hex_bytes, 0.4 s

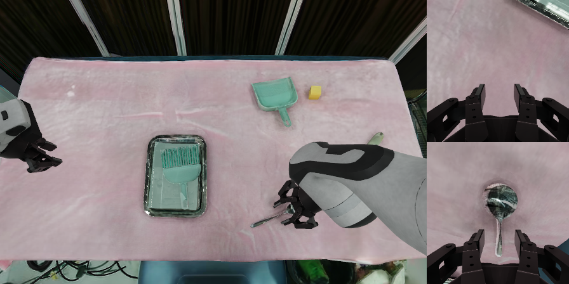R 190 803 123, -45 87 -18, 37 0 -93, 40. L -420 660 249, 19 98 12, 50 1 -87, 39. Camera 833, -1 92 39, 100 1 0

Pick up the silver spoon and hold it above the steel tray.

8218008428008008008808008008008008008008B7
